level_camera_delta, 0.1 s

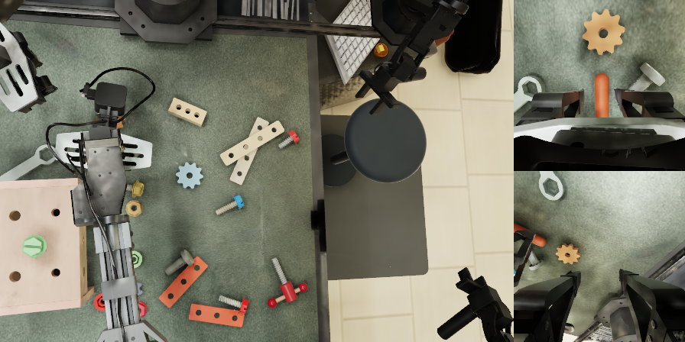R -205 727 239, 23 97 8, -51 5 86, 43. L -118 828 126, -11 98 16, 99 12 -3, 36. Camera 860, 21 97 12, 98 -21 0

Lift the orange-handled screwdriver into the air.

R500500500500500500499 L502522497497501499499
